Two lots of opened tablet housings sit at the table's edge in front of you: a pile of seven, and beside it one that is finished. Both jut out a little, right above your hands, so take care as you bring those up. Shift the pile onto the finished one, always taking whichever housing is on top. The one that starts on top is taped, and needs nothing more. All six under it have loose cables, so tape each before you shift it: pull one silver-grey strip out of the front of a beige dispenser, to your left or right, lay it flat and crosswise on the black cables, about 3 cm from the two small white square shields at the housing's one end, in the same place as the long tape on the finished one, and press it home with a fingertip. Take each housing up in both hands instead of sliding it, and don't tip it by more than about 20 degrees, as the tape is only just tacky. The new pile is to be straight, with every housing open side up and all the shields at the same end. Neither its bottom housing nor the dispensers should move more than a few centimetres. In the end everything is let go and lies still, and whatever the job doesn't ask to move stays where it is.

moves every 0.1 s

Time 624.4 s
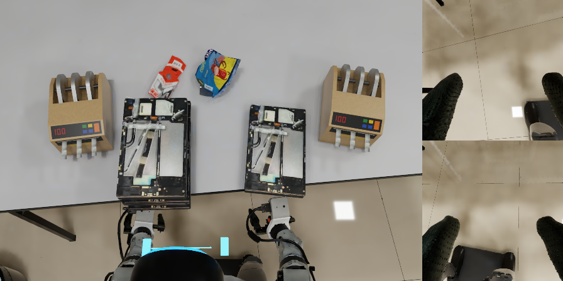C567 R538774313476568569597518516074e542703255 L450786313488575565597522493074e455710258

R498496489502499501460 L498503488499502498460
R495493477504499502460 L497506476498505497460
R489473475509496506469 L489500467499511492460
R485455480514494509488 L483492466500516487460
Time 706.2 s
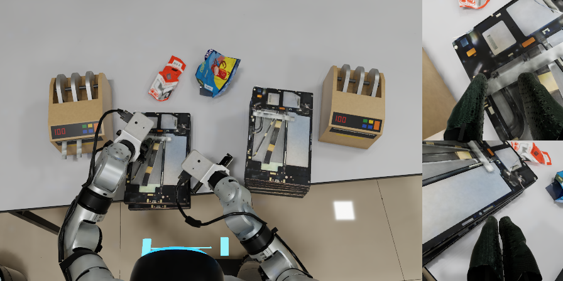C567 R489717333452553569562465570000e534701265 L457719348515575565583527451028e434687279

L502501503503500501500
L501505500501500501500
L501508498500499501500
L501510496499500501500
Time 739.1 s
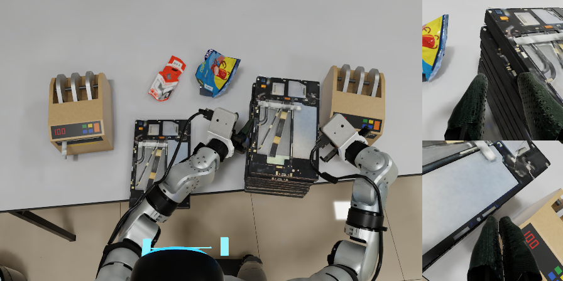C567 R564698343465557574571464561000e567684266 L520699350551533579586485451027e461693284

R506486495501500501500 L476502496499501510500
R501476495504501503500 L459506496499501519500
R497470496505503504500 L445510498498501524500
R482473497505503503500 L439512498499502527500
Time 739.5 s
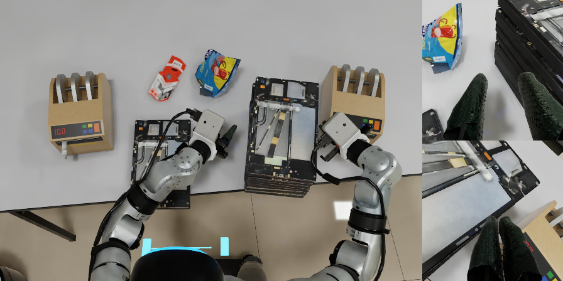C567 R561690342462553576571464561000e567684267 L507701347548545576584502446028e452691285

R470477498505503502500 L438513498498503527500
R460484500505503500500 L438513498499503527500
R457491501503503498500 L437513498499503526500
R457499501501503496500 L436512497499502525500
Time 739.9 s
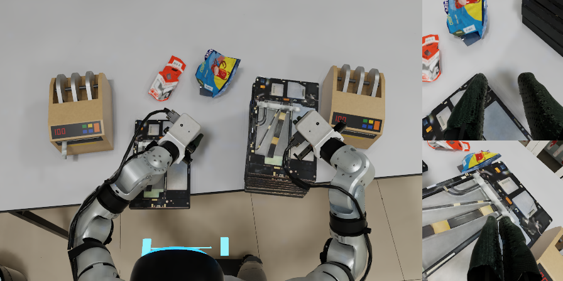C567 R546684341459547578570462560000e564686269 L490705345540558571576522439028e440685284

R457503500501503495500 L434510498499501525500
R457510500500503495500 L433507497499501525500
R457513500500503495500 L431505497499500525500
R459518500500503495500 L432503495500498526500
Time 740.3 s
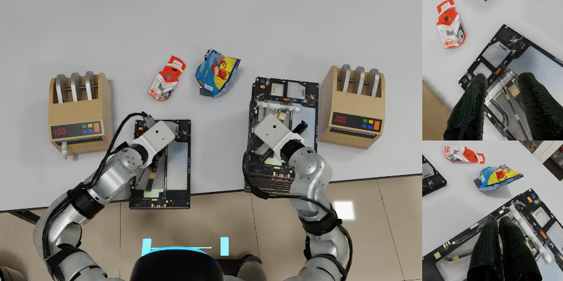C567 R527686341458548577567459561000e557689274 L469709341526571566563539433028e428676280

R460520500500504495500 L432501495500497526500
R462524500500503495500 L432499493500495527500
R463526500500503495500 L431498493500493528500
R467532500500503495500 L433497492499492530500
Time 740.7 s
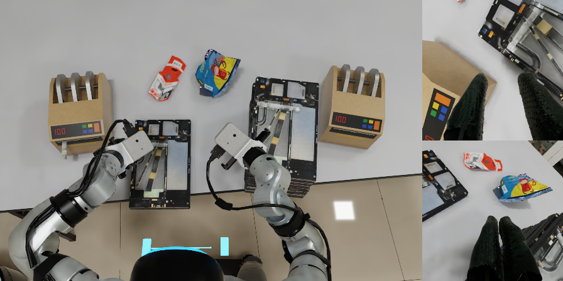C567 R507694339458549576565458563000e545693275 L447711336501578562546555430028e422668275

R469536499500502495500 L432496492500491531500
R473541498500501495500 L432497491500491533500
R475543497500501496500 L432497491500491533500
R481545496500501497500 L437496493501491532500
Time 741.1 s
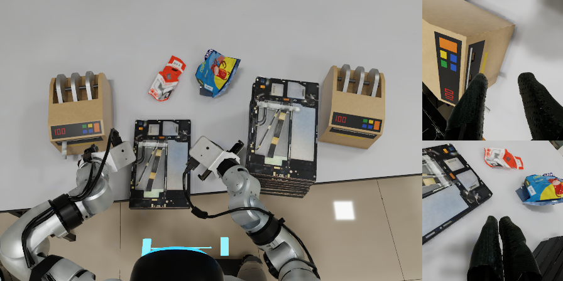C567 R495708337458551575564458564000e537699270 L429713331471576558527565429028e421664273

R486545495501500498500 L440496494501491530500
R493540495501500499500 L449498500502493524500
R495535495500499500500 L457499506504494518500
R498526496 L465500512505495511500
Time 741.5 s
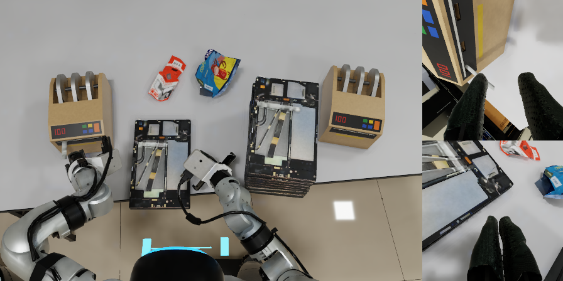C567 R492721336458551575563457565000e535702264 L417716330453569554515567427028e421664274

R499520496500499500500 L471501515505496507500
R501512497 L477497513505497505500
R501508498 L481493508505497504500
R502505499 L484490505506497504500
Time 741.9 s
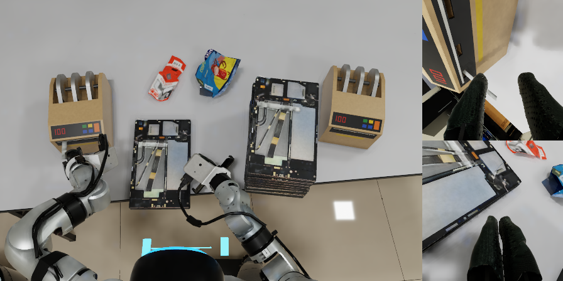C567 R492724335456550574562457566000e535702263 L414719333452569554514567427028e422666275

R503505499 L485489504506497504500
R503504499 L484489504505496504500
R503504499 L484488504505496504500
R502503499 L488490504504497503500
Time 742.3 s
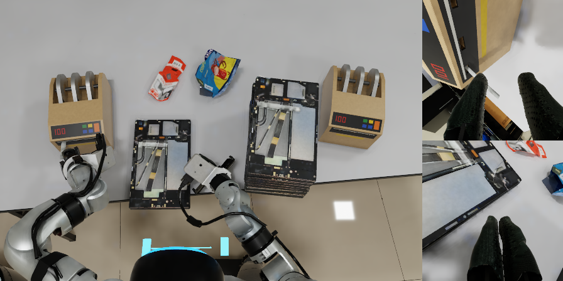C567 R492724335457550575563457565000e535702262 L412718333450567555514569429028e421666275

R502503499 L492492503504498502500
R501502499 L493494502503498502500
L493496500502498502500
hold
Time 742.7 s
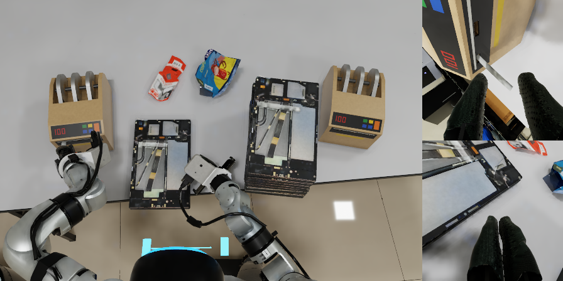C567 R492725335457551574563457565000e535702262 L409715334447563556514572432028e421666274

L503503500
L504503500
L503502500
L502502500
L502501500
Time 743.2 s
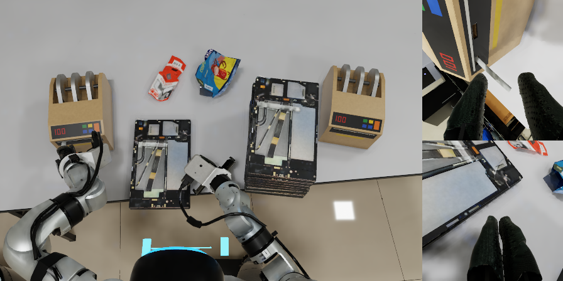C567 R492725335457551574563458565000e535702262 L410716334447564556514572432028e421666274

hold
hold
hold
L500500500500500500472
L500500500500500500472
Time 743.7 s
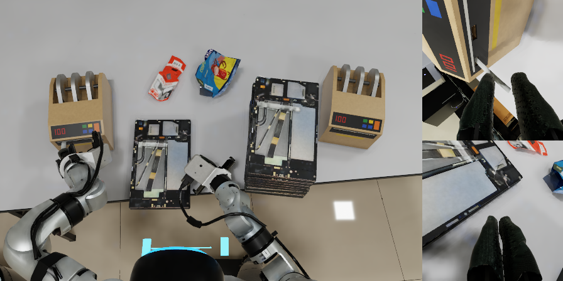C567 R492725335457551575563457565000e535702262 L410716334447564556514571431008e421666274

L500500500500500500486
hold
hold
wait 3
L501499486
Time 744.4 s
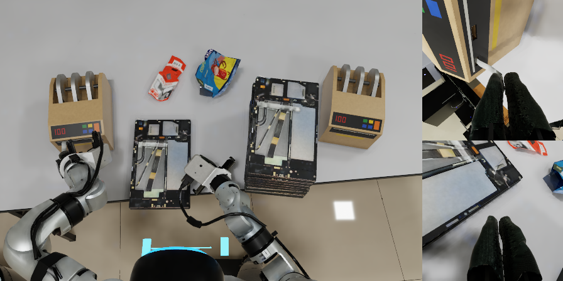C567 R492725335457551575563457565000e535702262 L410716333447564556513572432001e421666273

L503498473
L505498462
L506497460
L512495474499503497500
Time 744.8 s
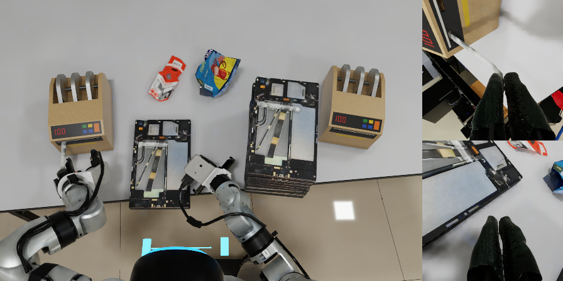C567 R492725335457551575563457565000e535702262 L411716322447564556514571431001e418665268

L518493489498506494500
L532493508496514488500
L542498515492521483500
L547497522491527484500
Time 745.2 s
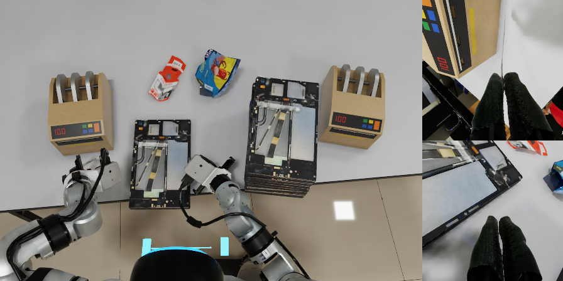C567 R492725335457551575563457565000e535702262 L421712323464572560513567427001e416661265

L546497523491529485500
L543492525494532491500
L541487527497534494500
L537484526501537501500
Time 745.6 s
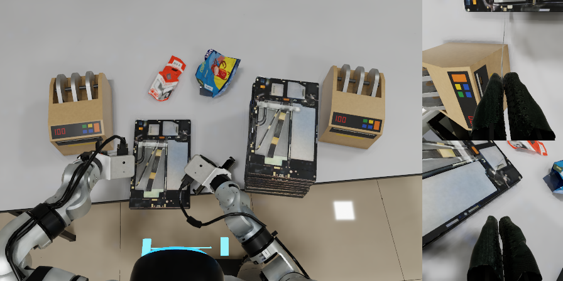C567 R492725335457551575563457565000e535702262 L438709333501580560489560421001e417658266

L533482525505538505500
L529484522509539509500
L527486519511539511500
L527492516512540512500
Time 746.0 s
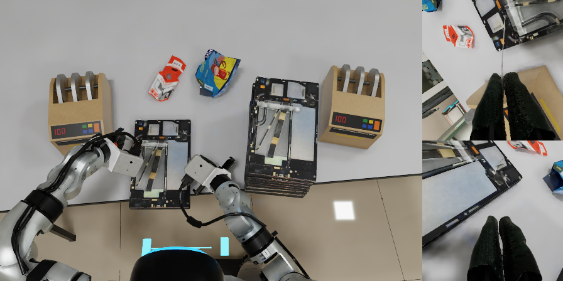C567 R492725335457551575563457565000e535702262 L449704340523574563449564442001e419658271

L527497514513540512500
L527504512512539511500
L527508511511537510500
L523512508508530508500
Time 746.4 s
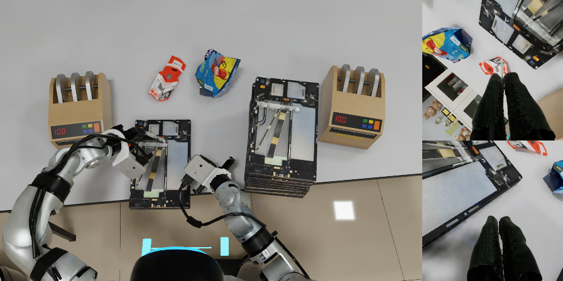C567 R492725335457551575563457565000e535702262 L460706345543570557423561484001e424660278

L517515506506524506500
L504519504503513503500
L495524502501505501500
L486527502
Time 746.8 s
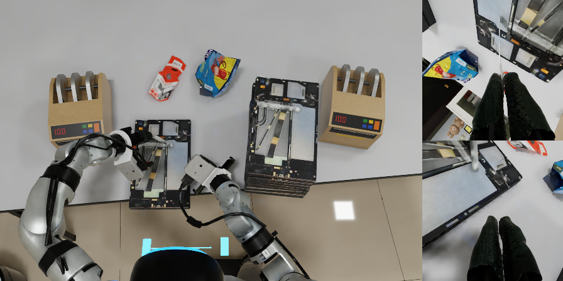C567 R492725335457551575563457565000e535702262 L461714345550570552419558499001e428663282

L484528502
L480528503
L478527503
L480523503
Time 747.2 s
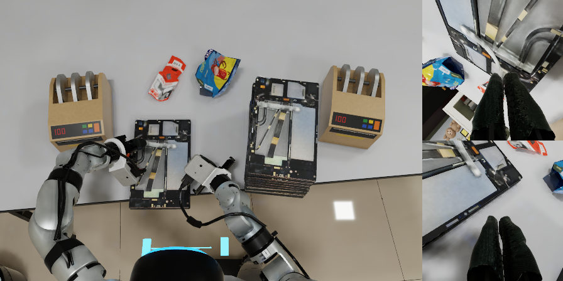C567 R492725335457551575563457565000e535702262 L456725345551570551419559499001e430668283

L481520503
L486511503
L491504502
L495500500
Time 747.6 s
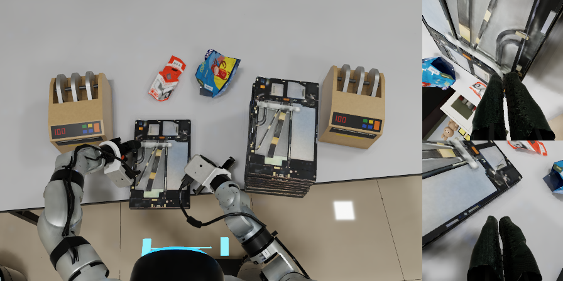C567 R492725335457551575563457565000e535702262 L452729346550569552419559499001e432671285

L498500500
hold
hold
hold
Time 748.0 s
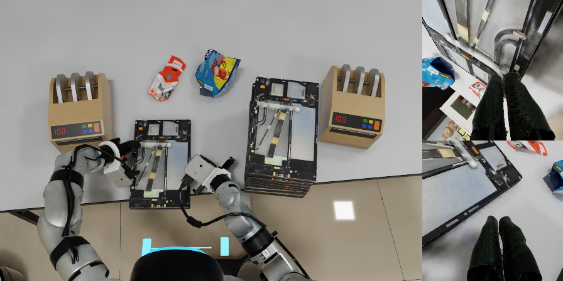C567 R492725335457551575563457565000e535702262 L452729346550569552419559499001e432671285

hold
hold
L500498500500500500529
L500496500500500500529
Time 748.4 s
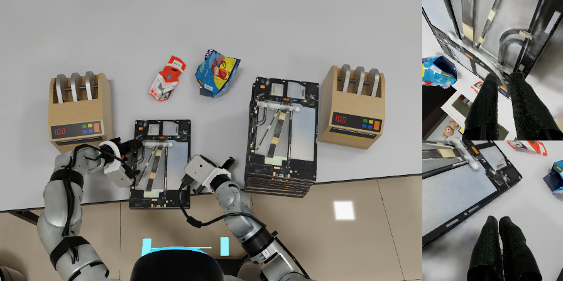C567 R492725335457551575563457565000e535702262 L454728346552568552421561500017e432671285

L498498500500500501520
L493503500499499503500
L492504500499498503500
L492504500499498503500
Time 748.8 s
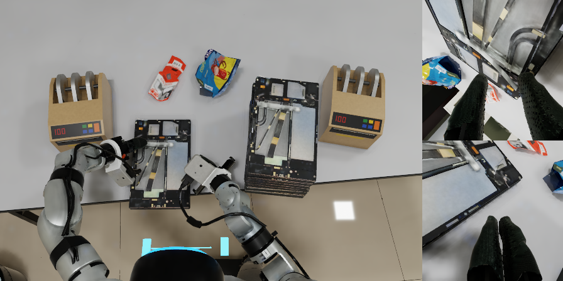C567 R492725335457551575563457565000e535702262 L454727346553567551422562500027e432671285

L493503500500499503500
L492504499500499503500
L487499500504496502500
L482494500507493502500
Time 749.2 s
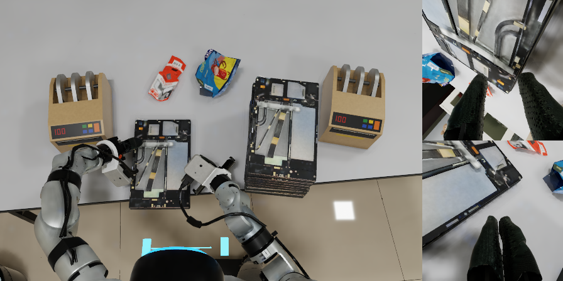C567 R492725335457551575563457565000e535702262 L448728346546569555418557497028e430670283

L491488499506492497500
L512480503505493490500
L520482504499485482500
L523486505494476476500
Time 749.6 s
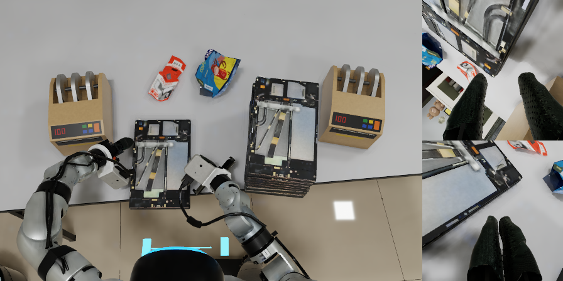C567 R492725335457551575563457565000e535702262 L446726346540566563424562483028e425669278

L526487507492471470500
L527488509491469468500
L523488510491467468500
L520487511490467468500
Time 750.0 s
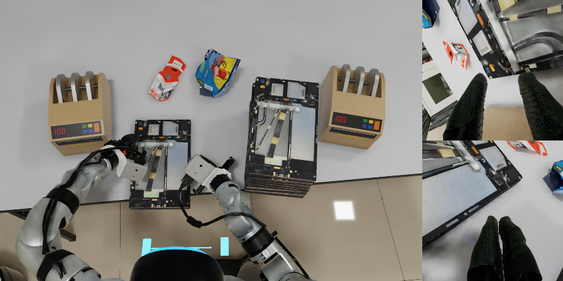C567 R492725335457551575563457565000e535702262 L450725347534564569454575453028e424672276

L518487510489468468500
L515488510488468467500
L513489508487468467500
L512489507486469467500
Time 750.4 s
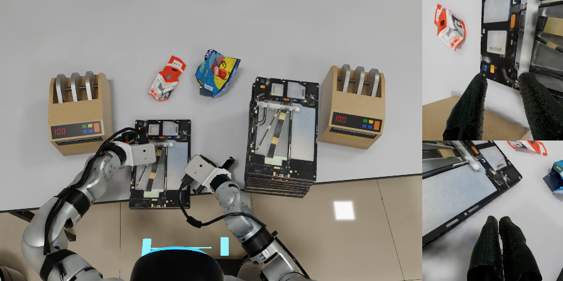C567 R492725335457551575563457565000e535702262 L453725349526567570512569429028e425674277

L512490505486469468500
L512491504486469468500
L512493502488471471500e508512504
L512494502490474474500e508513503
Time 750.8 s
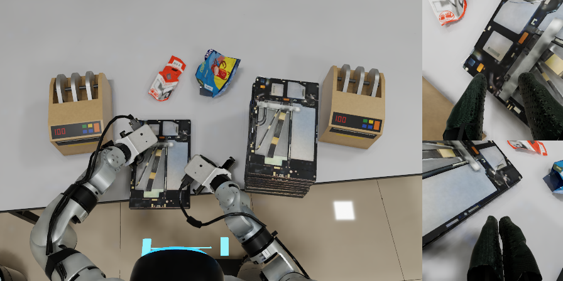C567 R492725335457551575563457565000e535702262 L456726348524573564558543430028e427677279

L509494504494480481500
L507493506498486487500
L505496506501492493500
L505498506503497496500
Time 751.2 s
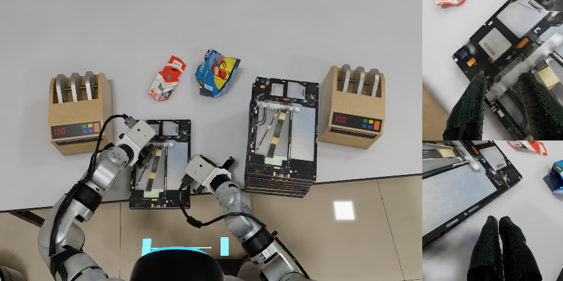C567 R492725335457551575563457565000e535702262 L457728348523575562573529438028e429680279

L505498507504499498500
L505498507504500498500
L505500505503500499500
L503502503
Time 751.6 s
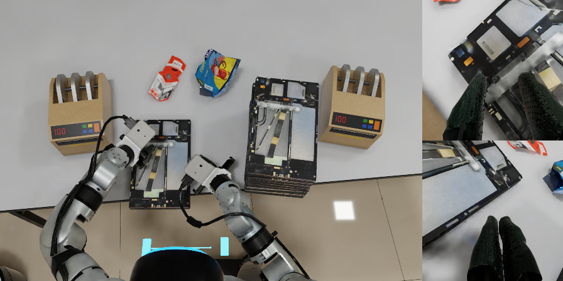C567 R492725335457551575563457565000e535702262 L457729348524574562574527439028e430681279

L502505500501500501500
L503508498500500501500
L503511496499500501500
L502513494498500502500
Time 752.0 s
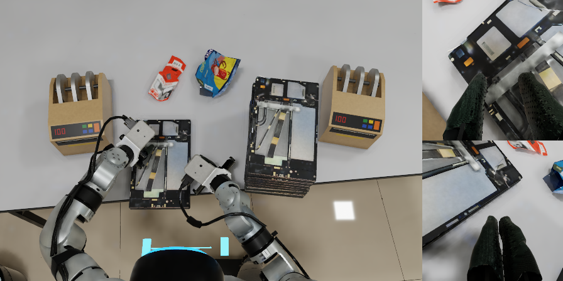C567 R492725335457551575563457565000e535702262 L457729348525574563574527439028e429681279

L502515493497500502500
L501516492497499502500
L501515492497499502500
L501514493497499502500
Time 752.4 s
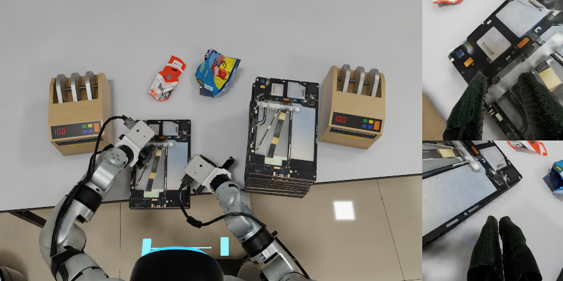C567 R492725335457551575563457565000e535702262 L457729348525574563574527438028e429681279

L502515493497499502500
L501515493497499502500
L501508497499499502500
L503501502502499501500
L504495504503499501500
L506490506504500500500
L505487505504500500500
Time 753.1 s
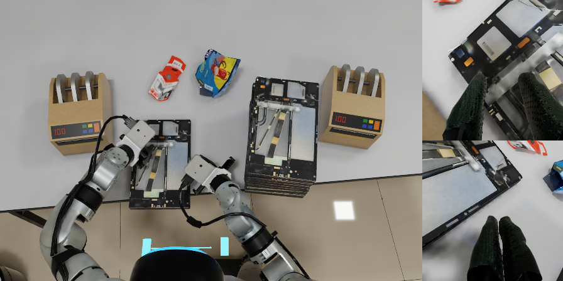C567 R492725335457551575563457565000e535702262 L457729348524574563574528439029e429681279

L505483505504500500500
L498482499506498494500
L493482496509495488500
L484485488514491479500
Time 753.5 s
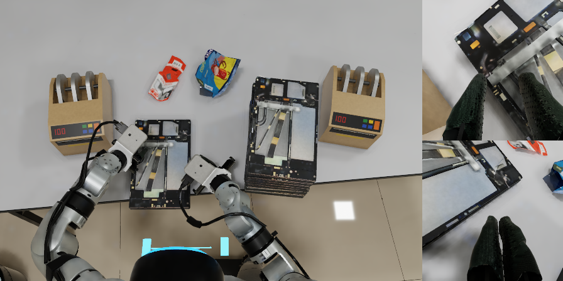C567 R492725335457551575563457565000e535702262 L453729345524574564577526442029e426681276

L481485484517488473500
L478483482517486473500
L479484483515485476500
L484486490513488483500
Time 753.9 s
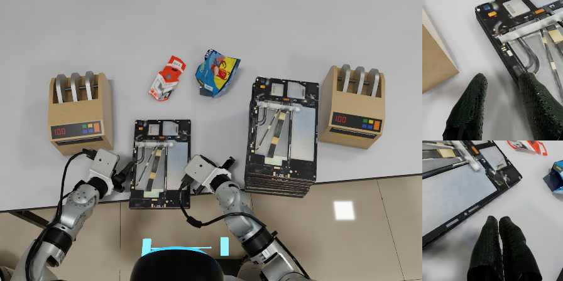C567 R492725335457551575563457565000e535702262 L444730334531556577591505459029e418683259

L489487496511491488500
L495485505510495493500
L497486507507497497500
L499488507505498499500
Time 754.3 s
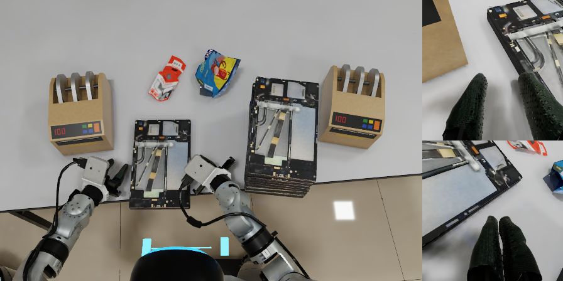C567 R492725335457551575563457565000e535702262 L441729333530549582594501465029e418684255

L500490505504499499500
L500490505504499499500
L500490505504499499500
L500493503
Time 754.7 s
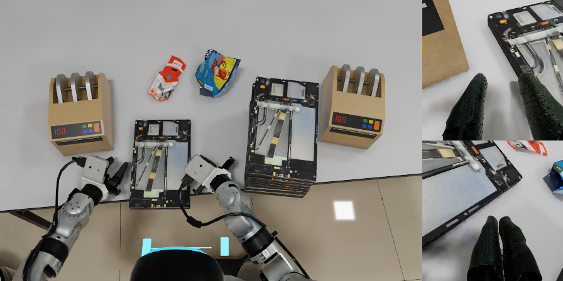C567 R492725335457551575563457565000e535702262 L442727334530547583594501465029e418684255

L500496502
L500498501
hold
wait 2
R500509506500500500529 L500509505
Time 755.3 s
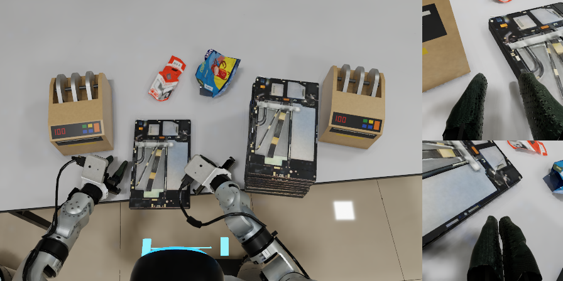C567 R492725335457551575562457565005e535702262 L442727335530546584594501465029e418685255

R500517512500500500529 L500518511
R500521512500501501519 L498523511
R499520508 L497523506
R496512504 L501515501
